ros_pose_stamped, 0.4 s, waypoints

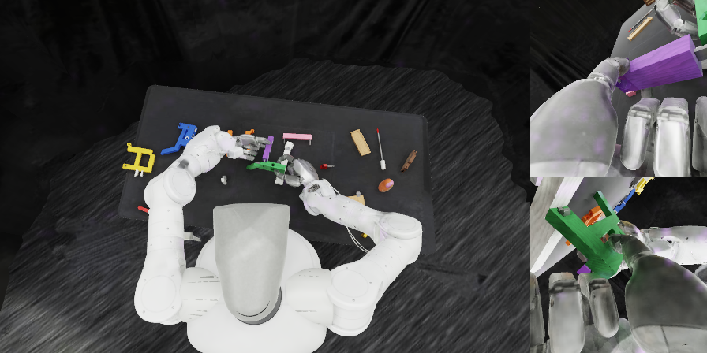R 453 -58 81, 22 84 -49, -97 25 0, 18, tips -42 -82 196, -41 -107 197, -24 -78 98, -3 -82 92, 18 -87 80. L 540 -22 95, -8 -100 -3, -2 3 -100, 30, tips -45 74 197, -45 114 198, -25 75 101, -5 78 96, 15 80 86. Camera 42 -27 1288, 30 1 -96, 2 -100 -1
right_pose: {position: {x: 0.4529, y: -0.0579, z: 0.0814}, orientation: {x: -0.529, y: 0.683, z: 0.307, w: 0.400}}
right_gripper: {position: 0.0179}
right_thumb: {thumb_x: -0.0420, thumb_y: -0.0822, thumb_z: 0.1961}
right_index: {index_x: -0.0413, index_y: -0.1075, index_z: 0.1967}
right_middle: {middle_x: -0.0236, middle_y: -0.0780, middle_z: 0.0982}
right_ring: {ring_x: -0.0026, ring_y: -0.0816, ring_z: 0.0918}
right_little: {little_x: 0.0175, little_y: -0.0867, little_z: 0.0802}
left_pose: {position: {x: 0.5405, y: -0.0218, z: 0.0949}, orientation: {x: -0.020, y: -0.718, z: 0.695, w: 0.037}}
left_gripper: {position: 0.0303}
left_thumb: {thumb_x: -0.0451, thumb_y: 0.0739, thumb_z: 0.1970}
left_index: {index_x: -0.0454, index_y: 0.1138, index_z: 0.1977}
left_middle: {middle_x: -0.0254, middle_y: 0.0749, middle_z: 0.1005}
left_ring: {ring_x: -0.0052, ring_y: 0.0776, ring_z: 0.0960}
left_little: {little_x: 0.0152, little_y: 0.0804, little_z: 0.0857}

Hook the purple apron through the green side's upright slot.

right_pose: {position: {x: 0.4528, y: -0.0578, z: 0.0813}, orientation: {x: -0.530, y: 0.683, z: 0.307, w: 0.399}}
right_gripper: {position: 0.0000}
right_thumb: {thumb_x: -0.0421, thumb_y: -0.0820, thumb_z: 0.1962}
right_ring: {ring_x: -0.0027, ring_y: -0.0817, ring_z: 0.0918}
left_pose: {position: {x: 0.5352, y: -0.0203, z: 0.0950}, orientation: {x: -0.020, y: -0.717, z: 0.696, w: 0.037}}
left_gripper: {position: 0.0000}
left_thumb: {thumb_x: -0.0451, thumb_y: 0.0738, thumb_z: 0.1970}
left_index: {index_x: -0.0453, index_y: 0.1137, index_z: 0.1977}
left_little: {little_x: 0.0152, little_y: 0.0805, little_z: 0.0857}
